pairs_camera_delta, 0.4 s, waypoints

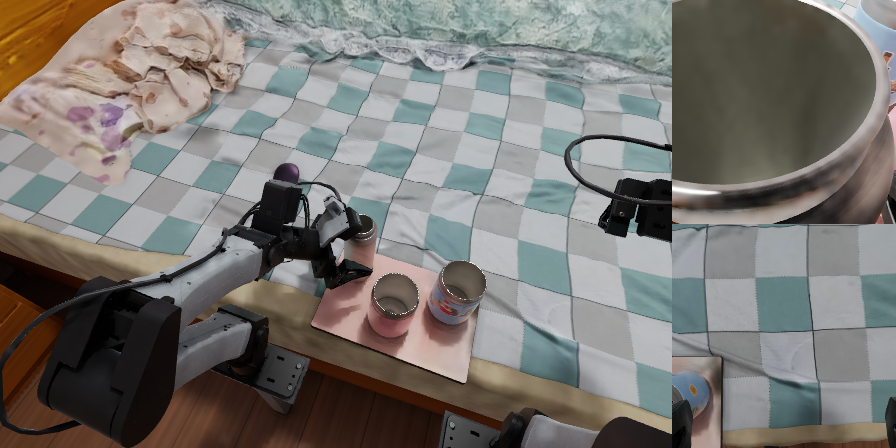R 403 7 470, 17 15 97, 94 28 -21, 98. L 43 50 691, 88 13 46, 21 76 -62, 92. Camera 699, -1 -58 -82

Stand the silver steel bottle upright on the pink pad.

R: position x=+0 y=+0 z=+0 grip=+1 | L: position x=-41 y=-71 z=-82 rotation rx=+1.8 ry=-3.0 rz=-2.8 grip=+1
